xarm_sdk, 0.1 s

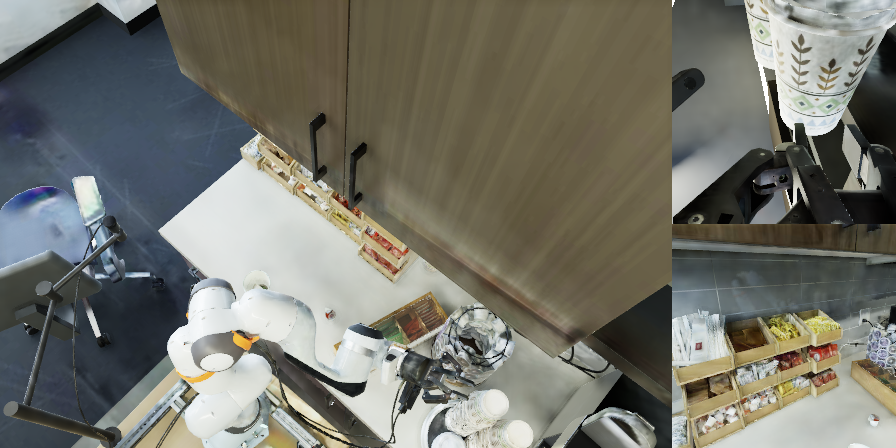R 373 -464 391, 15 -89 44, 99 16 0, 34. Camera -15 -375 1722, 35 29 -89, 64 -77 0
arm.set_servo_cartesian([373.0, -464.1, 391.2, 0.3, 64.2, -80.3])
arm.set_gripper_position(323)

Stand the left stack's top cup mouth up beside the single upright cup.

arm.set_servo_cartesian([374.8, -465.4, 388.1, 0.3, 65.2, -80.2])
arm.set_gripper_position(324)
